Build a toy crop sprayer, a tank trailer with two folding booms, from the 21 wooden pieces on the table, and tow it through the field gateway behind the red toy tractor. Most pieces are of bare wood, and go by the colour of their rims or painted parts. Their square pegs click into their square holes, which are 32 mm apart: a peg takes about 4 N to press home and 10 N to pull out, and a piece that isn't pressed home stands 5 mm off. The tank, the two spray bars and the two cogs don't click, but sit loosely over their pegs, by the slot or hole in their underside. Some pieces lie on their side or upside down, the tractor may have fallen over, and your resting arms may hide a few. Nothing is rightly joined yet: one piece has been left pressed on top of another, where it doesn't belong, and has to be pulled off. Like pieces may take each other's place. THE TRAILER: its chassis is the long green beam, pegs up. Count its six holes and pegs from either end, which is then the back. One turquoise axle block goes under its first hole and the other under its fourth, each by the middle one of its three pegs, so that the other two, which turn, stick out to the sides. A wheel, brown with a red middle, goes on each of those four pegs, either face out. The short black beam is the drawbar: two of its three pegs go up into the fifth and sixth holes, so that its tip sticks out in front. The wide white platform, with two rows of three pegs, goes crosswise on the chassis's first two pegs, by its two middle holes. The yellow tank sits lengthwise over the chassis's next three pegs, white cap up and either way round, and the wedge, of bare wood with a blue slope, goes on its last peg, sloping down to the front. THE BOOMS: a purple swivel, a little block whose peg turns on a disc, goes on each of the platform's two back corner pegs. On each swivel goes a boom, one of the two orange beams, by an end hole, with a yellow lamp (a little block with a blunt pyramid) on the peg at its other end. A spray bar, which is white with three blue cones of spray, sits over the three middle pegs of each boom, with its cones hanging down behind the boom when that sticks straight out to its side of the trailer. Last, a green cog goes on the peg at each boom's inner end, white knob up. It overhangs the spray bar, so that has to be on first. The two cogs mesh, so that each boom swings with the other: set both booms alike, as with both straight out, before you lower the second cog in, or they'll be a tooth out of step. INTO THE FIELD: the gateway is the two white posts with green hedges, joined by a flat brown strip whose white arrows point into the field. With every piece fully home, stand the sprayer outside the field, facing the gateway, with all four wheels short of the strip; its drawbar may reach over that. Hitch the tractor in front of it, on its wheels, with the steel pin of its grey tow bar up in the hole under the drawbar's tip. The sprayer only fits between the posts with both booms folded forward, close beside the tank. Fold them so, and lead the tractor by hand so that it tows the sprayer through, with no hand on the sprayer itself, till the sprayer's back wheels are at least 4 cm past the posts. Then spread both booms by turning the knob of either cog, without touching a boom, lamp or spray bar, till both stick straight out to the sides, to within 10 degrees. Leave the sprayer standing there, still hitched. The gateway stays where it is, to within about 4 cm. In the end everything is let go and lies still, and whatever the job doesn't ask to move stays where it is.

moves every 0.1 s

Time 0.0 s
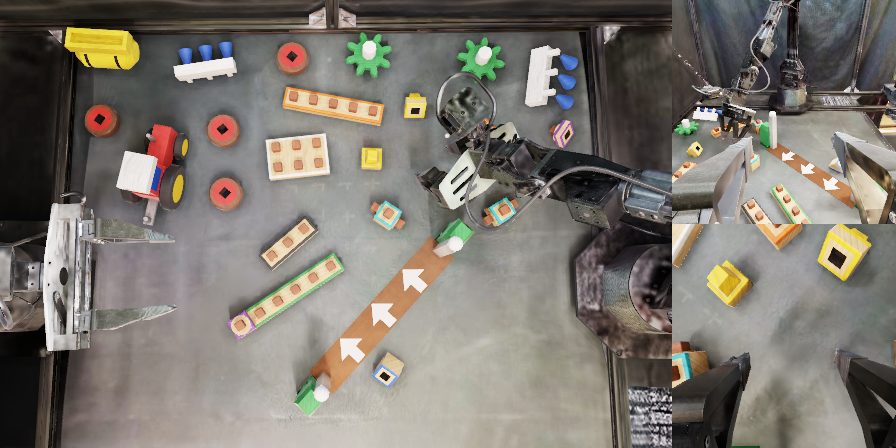C583 R536715295454584528574520564066 L456644250600502503504492400065

R499485501 L503503498504501502488
R499470502 L505505496508502505488
R495464504502500502500 L506506496509502505493
R495459505503500503500 L507503495510503505500
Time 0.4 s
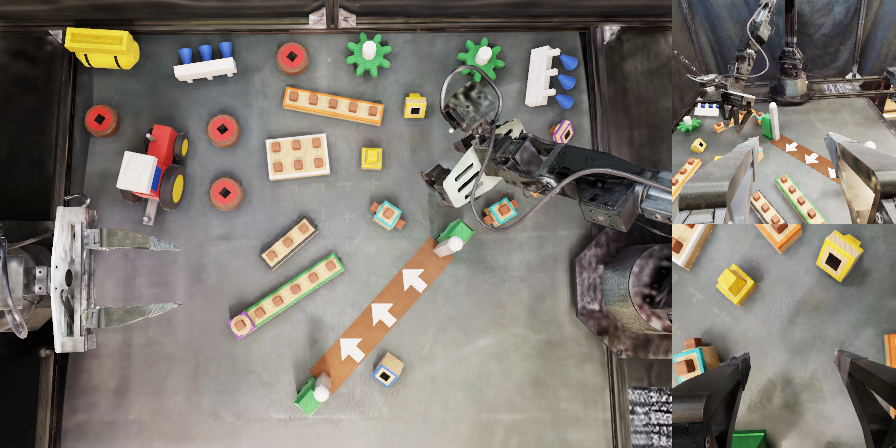C583 R537709294455585527575520563066 L457647249600507502502500400054

R495456504502500502500 L508504495511503505500
R495450504502499502500 L508503495512503506500
R495450503 L509506494514504507500
R495449503502500503500 L510509493516505509500
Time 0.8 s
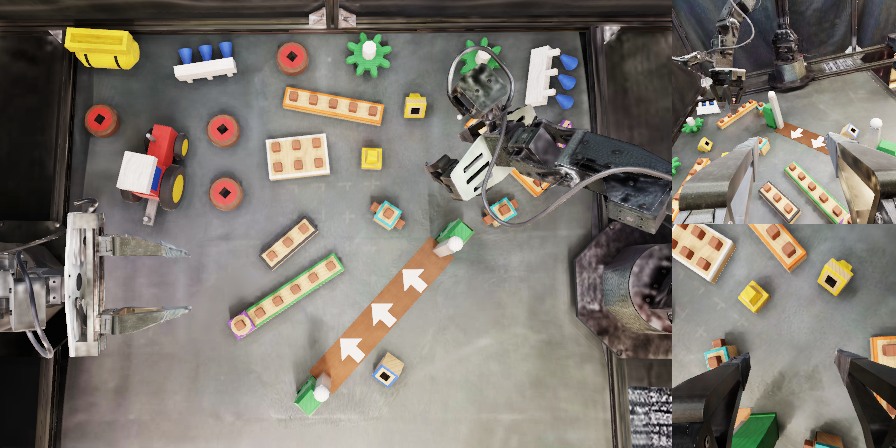C583 R537697295455585527575520564066 L459650247599515500498513401054

R496464503502500503500 L510509493517506509500
R496479503 L510508492517507508500
R495488503 L509508493517507508500
R496490504 L508508493517508508500
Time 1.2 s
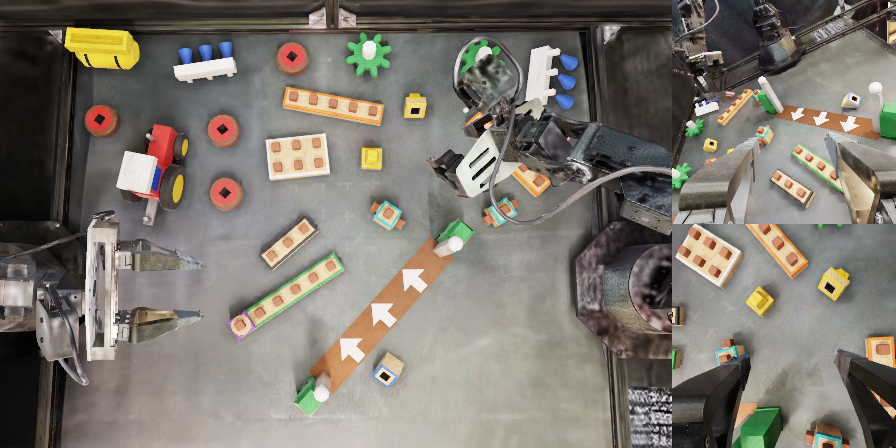C583 R537690295455585527575520564066 L462657244596529497486535407054

R495490504 L508508493517508508500
R495489504 L507508493517508508500
R496490504 L507507494516509508500
R496491504 L507508493516509508500
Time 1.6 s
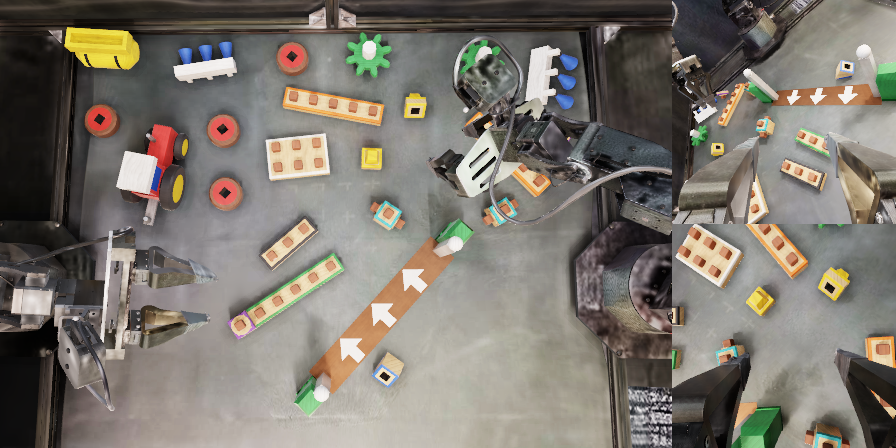C583 R537690295455585527575520564066 L463663240591541495472553420054

R495490504 L507508493514509508500
R495489504 L507507493514509507500
R496489504 L506507493514510507500
R495489504 L506507493515510507500
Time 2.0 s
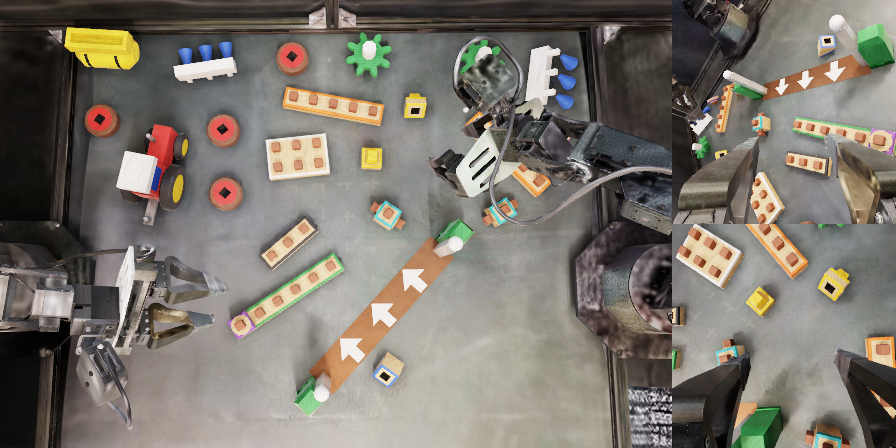C583 R537690295454585527575520564066 L465668238585552493456563436054

R496491503 L506507493514510507500
R495490504 L505507493515511507500
R495490504 L504507493514511507500
R495491503 L504507493514511507500
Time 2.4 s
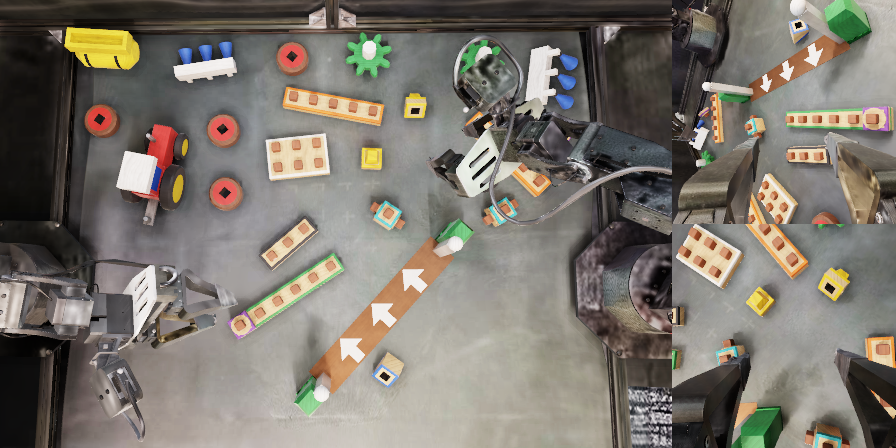C583 R537690295454585527575520564066 L465674235578562492441568456054

R496491503 L504506493514511506500
R495490504 L504505494514512506500
R495490504 L503506494514512507500
R495490504 L503506495513512507500
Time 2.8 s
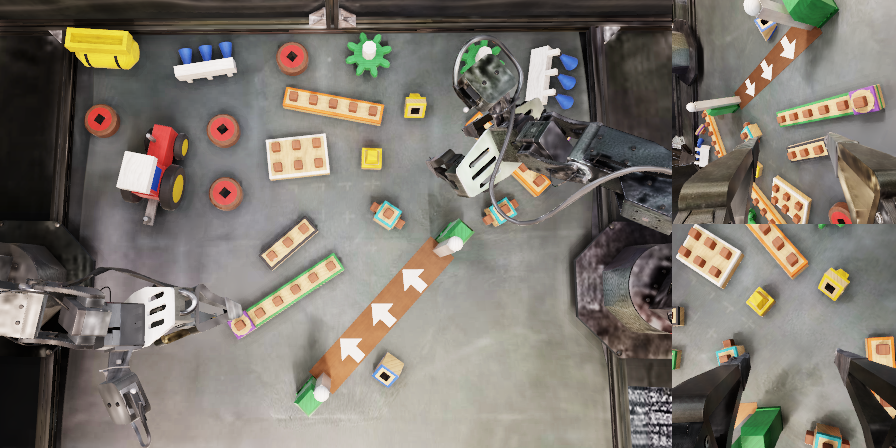C583 R537690295454585527575520564066 L464679233571570493431568476054

R496491504 L503505494513512507500
R496490504 L503505495513512506500
R495490504 L502505494512513506500
R495489504 L502505494512514506500
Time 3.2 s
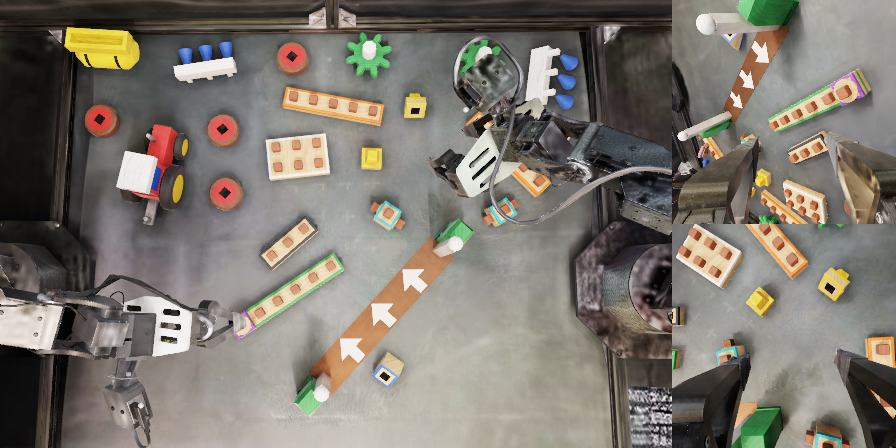C583 R537690295454585527575520564066 L463684232562578495422562500054

R495490504 L502504495512513507500
R495490503 L501504494512513507500
R496491504 L501504494512514507500
R495490504 L501505495512514507500
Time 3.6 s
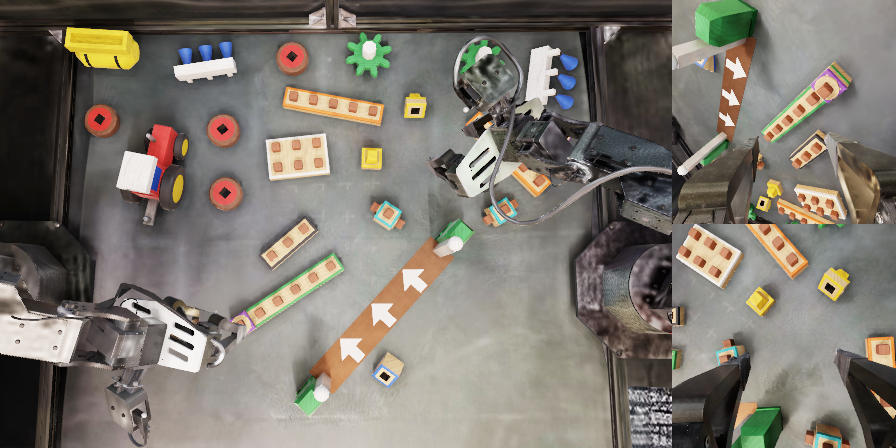C583 R537690295454585527575520564066 L462689230552585497418552524054

R496490504 L501505496511514507500
R495490503 L500504495511515507500
R496491503 L499504495511515507500
R495489504 L499504496511514507500
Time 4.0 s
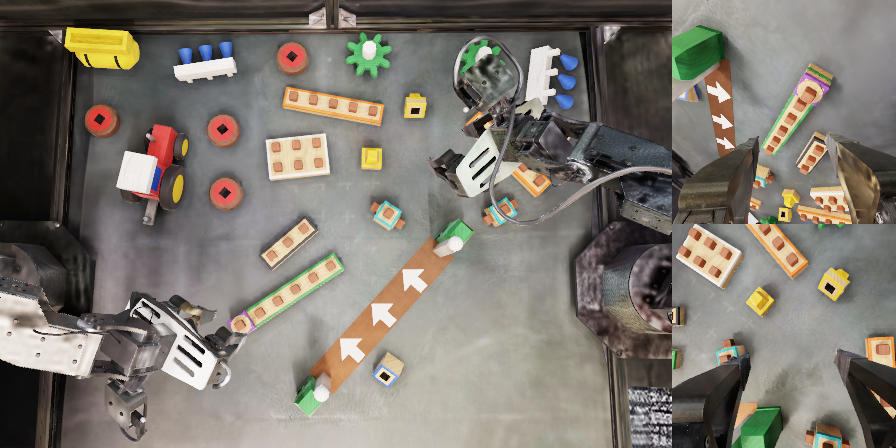C583 R537690295454585527575520564066 L460694229541591502420536548054

R496491503 L499504495510515507500
R495489504 L499504496510515507500
R495490504 L499503496510515507500
R495490504 L498503497510515508500
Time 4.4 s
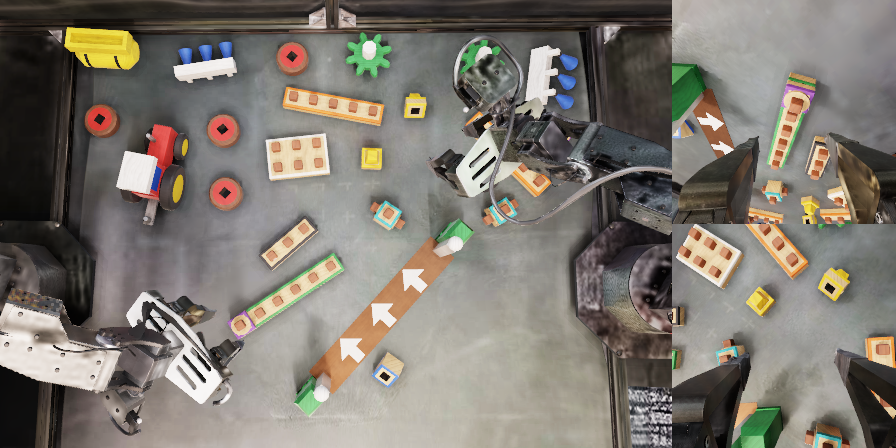C583 R537690295454585527575520564066 L458697229533594506427522564054

R495490504 L499503497510515508500
R495491504 L499503497509515508500
R496491504 L500503498507511505500
R496491504 L501503499504507503500
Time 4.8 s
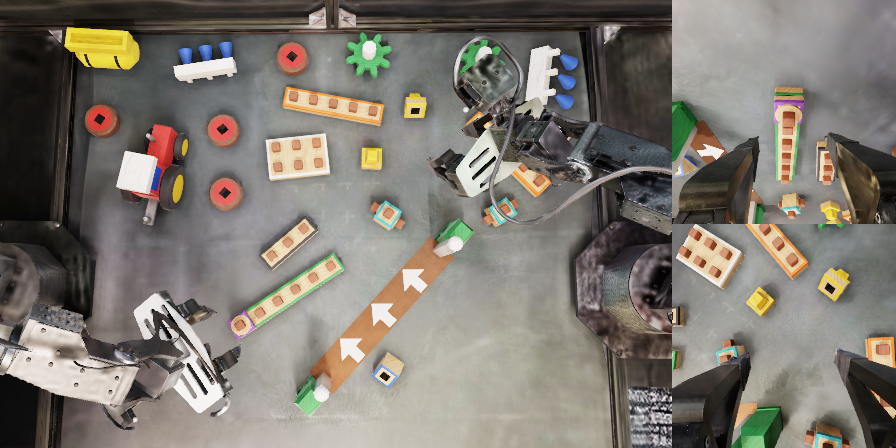C583 R537690295454585527575520564066 L455701229524596512438506579054

R496491503 L502502500502504501500
R495490504 L503502499501504501500
R496491504 L503502500501504501500
R496491503 L503502501501503500500
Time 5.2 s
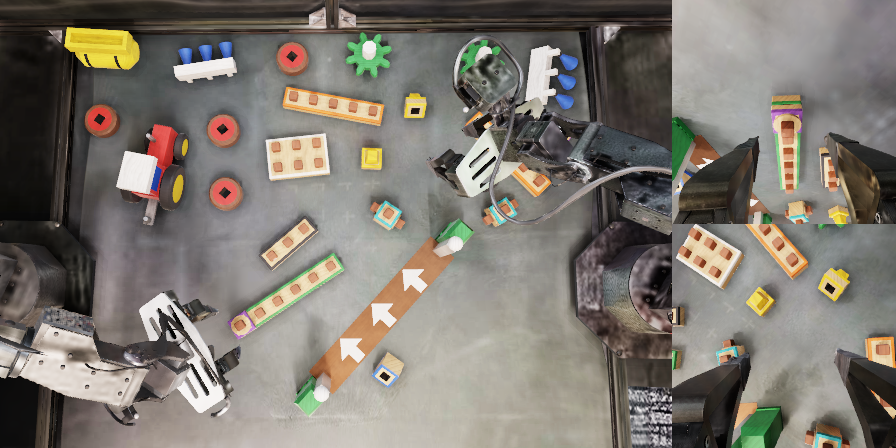C583 R537690295454585527575520564066 L455703229521597513443502582054

R496490504 L504499500
R495490503 L503496499
R496491504 L502496500
R495490504 L502495500
R496490504 L502496500
R495490503 L502496501
R495490504 L501496501
R495490504 L501496501
R495490504 L502495500
R496491504 L502495500
R496491503 L503494500
R495490504 L501496501
R496491503 L501496501
R496491504 L501496501
R495490504 L504503504501499499500
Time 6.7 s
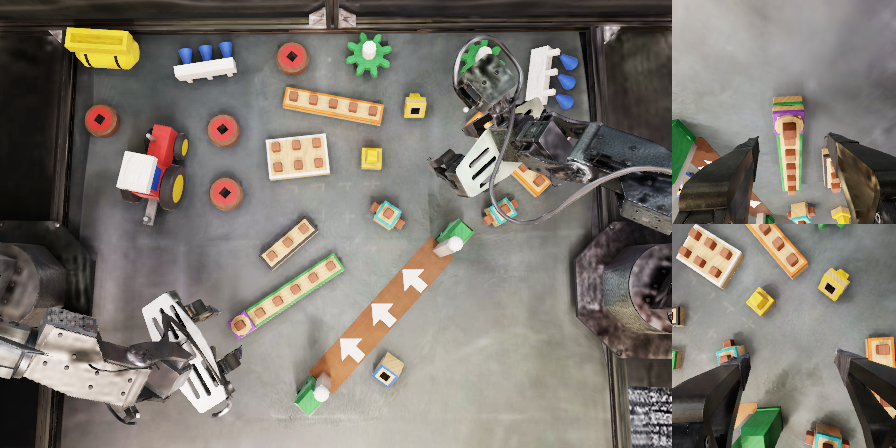C583 R537690295454585527575520564066 L455704229521597513444501582054

R496490504 L507509507501498498500
R496491503 L506507506
R495490503 L505508507
R495490503 L503510506
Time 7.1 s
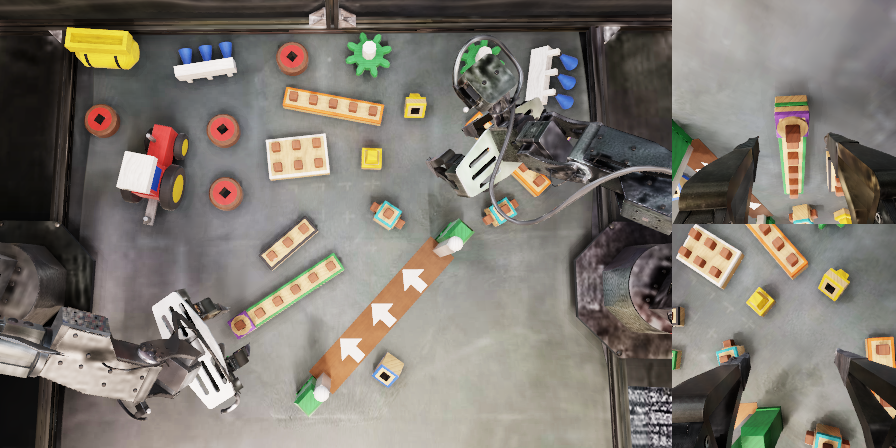C583 R537690295454585527575520564066 L458708230523596513443502582054

R496490504 L503511507
R495490504 L502508505
R495490503 L501505504
R496491503 L501504504
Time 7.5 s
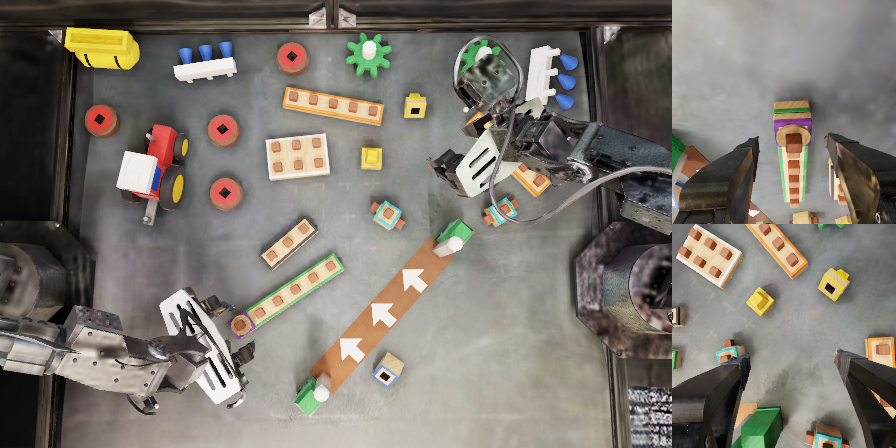C583 R537690295454585527575520564066 L459711230523596513443502582054

R495491503 L501504504
R495490504 L500506505
R495491504 L500506505
R496491503 L500503504
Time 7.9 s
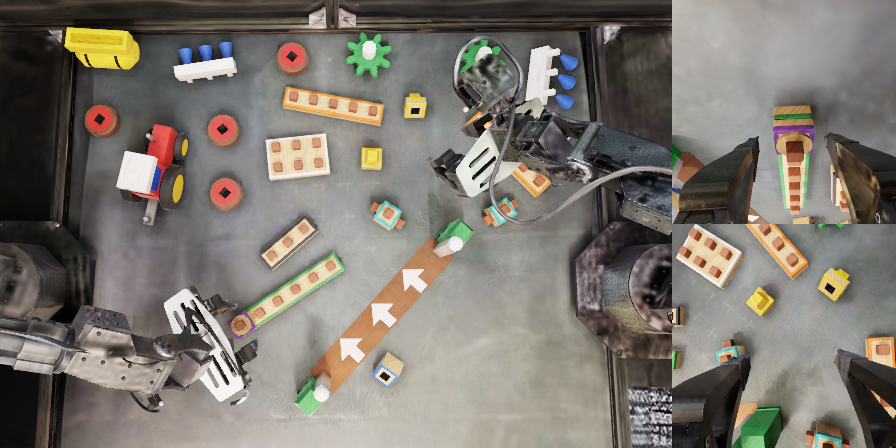C583 R537690295454585527575520564066 L460714231523596513443502582054

R496491504 L499501505
R495490504 L499498504
R496490504 L499497504
R495490504 L499497503
R496490504 L499498504500499499460
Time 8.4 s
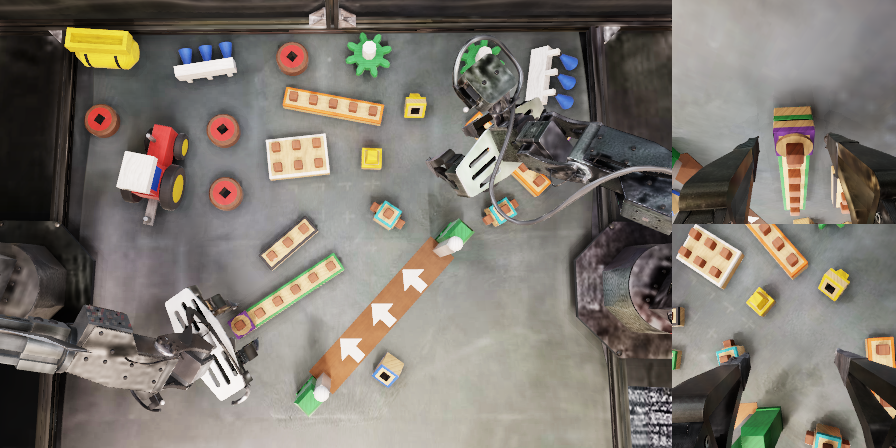C583 R537690295454585527575520564066 L460714231523596513443502582054

R495491503 L498498504500499499460
R495490504 L498498503500499499460
R496491504 L497498504500498500470
R496490504 L498498503500499500470
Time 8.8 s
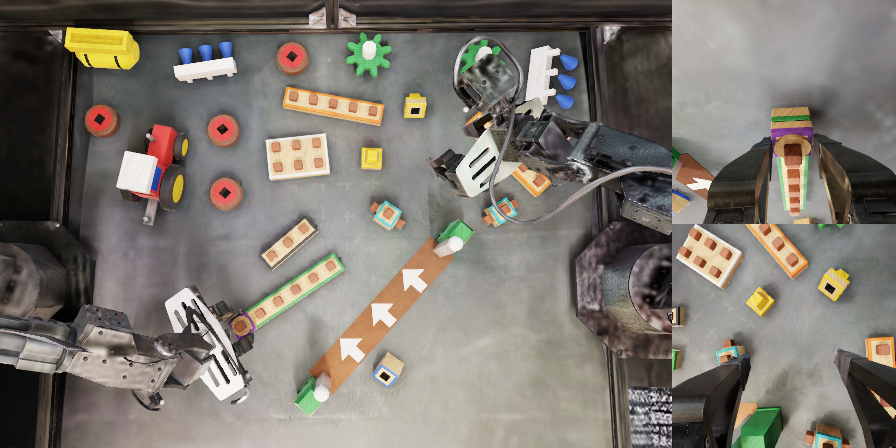C583 R537690295454585527575520564066 L460714231523596513443502582031

R496490504 L498497504500499500470
R496491503 L499497503
R495490504 L499497503
R495491503 L499497503
R495490503 L499497503
R495490503 L499497504
R495490503 L500496503
R496491504 L499498504
R495490503 L499497503
R496490504 L500497503
R496491504 L499497504
R496490504 L499498504
R496490504 L499497504
R496491503 L499496504
R495489504 L499497503
R496491504 L499497504
R495490503 L499497503
R496490504 L498498503
R495490504 L498498504
R495491503 L499497503
R495490503 L499497504
R496490504 L500497503
R496491503 L499497504
R488484498496504501486 L499497504
R480478492490507500486 L499498504
R474471486487509499491 L499497503
R473469483486510498500 L499497504
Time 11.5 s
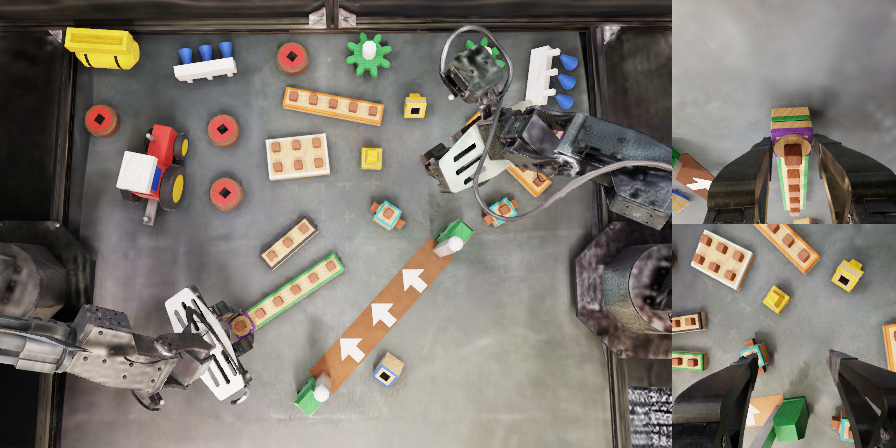C583 R533685291458588521580525555052 L460714231523596513443502582031

R480475487490507499500 L499497503
R480479485490507498500 L499497503
R479480481487510496500 L499497503
R476481477487511496500 L507485500500497498490
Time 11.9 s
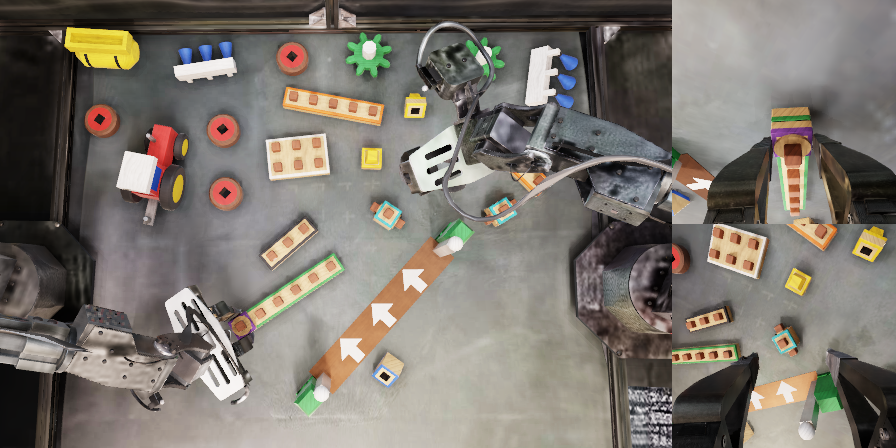C583 R526679285465593512587528540052 L460714231523596513443502582031

R477484475487511495500 L513472497499496498490
R482486482491508497500 L515470496499497497490
R484488484493508497500 L525470495499494495490
R484488484493509497500 L533473496500490494490
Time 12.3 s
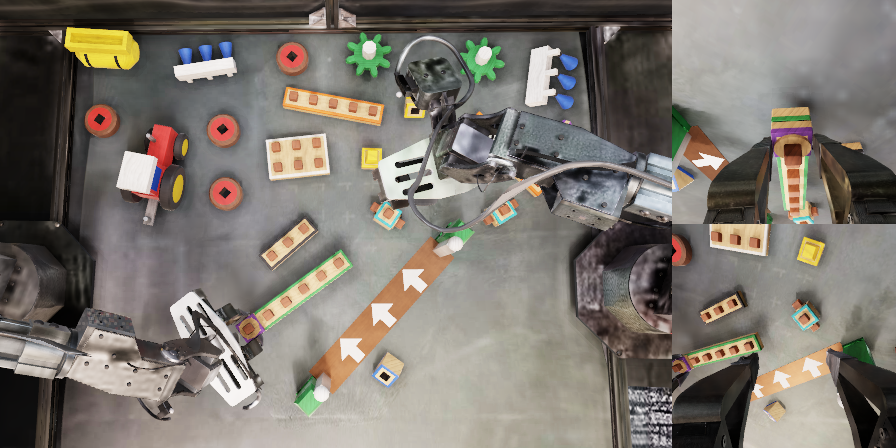C583 R520676276473596502594525523052 L465707230524596515438503578031

R483490481492509496500 L538474495499488493490
R484490479493508495500 L539474495499487493490
R485490479493509495500 L539472495499487493490
R486489479493509495500 L538472495499487493490
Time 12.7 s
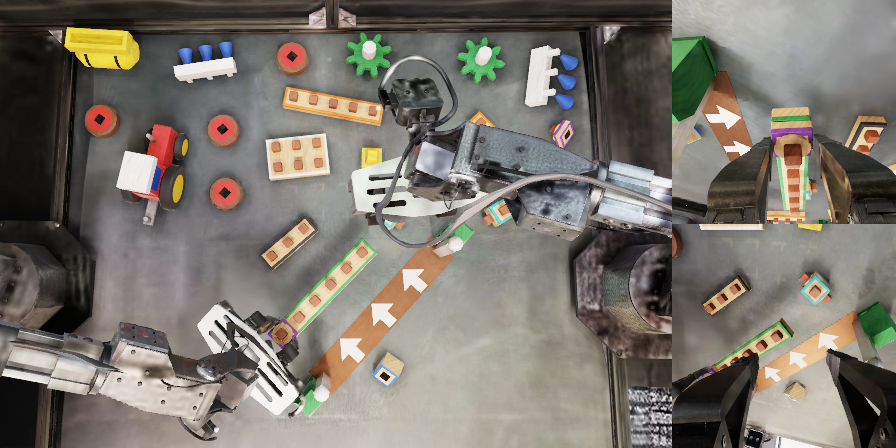C583 R516675268482598496598518509052 L478701228526595518427507567031

R487490478493509494500 L538470495499486492490
R487490475493510493500 L539469495499486492490
R488489478495509495500 L533472496499488493490
R489489475495509493500 L534470496499487492490
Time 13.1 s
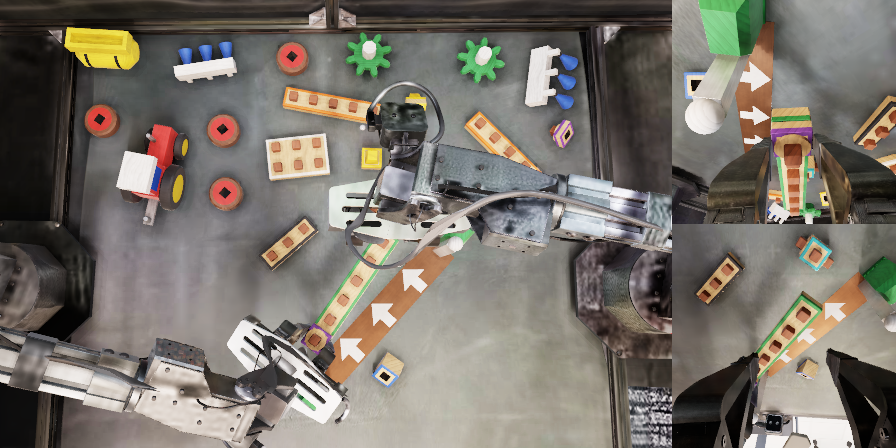C583 R512674259491599489600508495052 L491695226529593522417512555031

R489489473495511492500 L535467496498485490490
R490490476496508494500 L529470498499487491490
R491490474497509492500 L528469497498488491490
R492489471496512490500 L530467497498486491490
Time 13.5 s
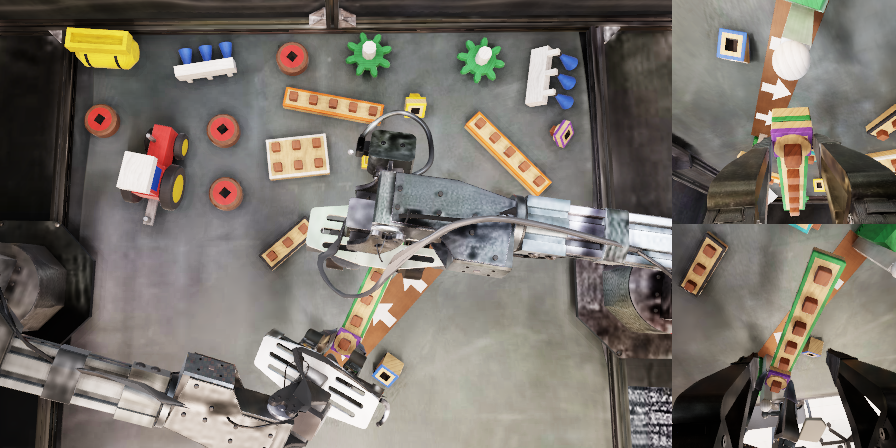C583 R510673250502599485598495481052 L502690225531591526410519540031

R493489465497512488500 L521472498499490492490
R494489468498511489500 L511479500499495495490
R497489474499509491500 L505482499499499496490
R499496483499506495500 L503484499499499496490
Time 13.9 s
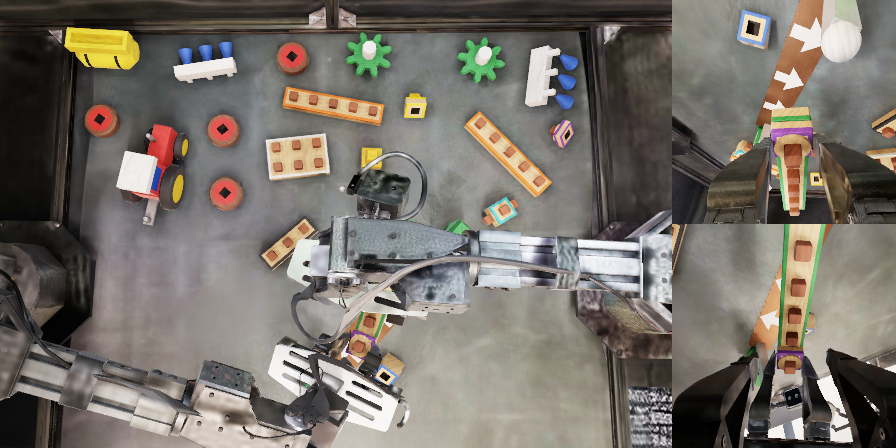C583 R508672240514597482593481470052 L505687225532591528409521535031

R501499489500503498500 L503483499499500496490
R501502492500502499500 L502485499499499496490
R502504494 L502484499499500496490
R502503494500502499500 L503484499499500496490
